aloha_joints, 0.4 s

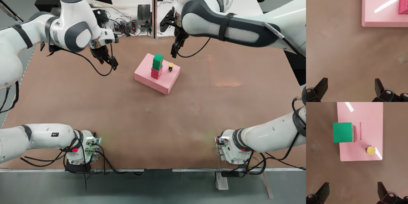R joints 15 8 29 -92 -5 100 -14, 447 -114 394, 0 0 -100, 88 -48 0, 85. L joints -1 -18 -29 -129 -9 113 4, 397 284 333, -1 0 -100, -48 -88 0, 84. Camera -52 21 935, 35 1 -94, 0 -100 -1
[-0.014, -0.318, -0.509, -2.245, -0.161, 1.971, 0.066, 0.99, 0.266, 0.147, 0.513, -1.614, -0.087, 1.745, -0.244, 0.99]

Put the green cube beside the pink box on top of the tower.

[-0.014, -0.317, -0.509, -2.244, -0.161, 1.971, 0.066, 1.00, 0.265, 0.130, 0.507, -1.634, -0.079, 1.753, -0.248, 1.00]
